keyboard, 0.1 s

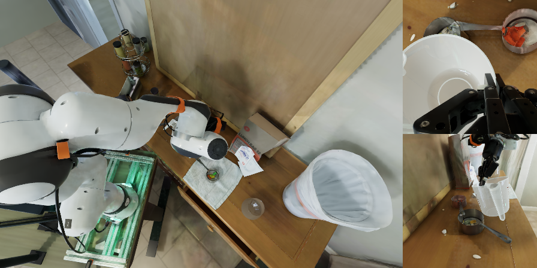R -15 807 398, -19 82 54, 92 34 -19, 6. Camera 909, 1 89 45, 100 -1 0

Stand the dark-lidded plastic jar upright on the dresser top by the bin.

> d1 r6 q1 x6
